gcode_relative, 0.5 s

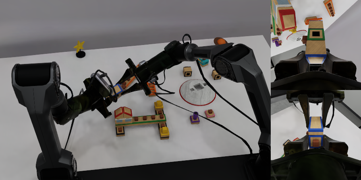R 331 107 174, -18 85 -50, 78 43 45, 31. L 304 145 184, 61 -70 -38, 78 44 44, 31. Camera -489 151 1047, 68 -7 -73, -11 -99 0

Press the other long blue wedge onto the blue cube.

T1 G91 G1 X-0.5 Y0.6 Z0.1 A0.0 B0.0 C0.0 S0.0
T2 G91 G1 X-0.5 Y-0.3 Z-0.2 A0.1 B-0.2 C-0.1 S43.9
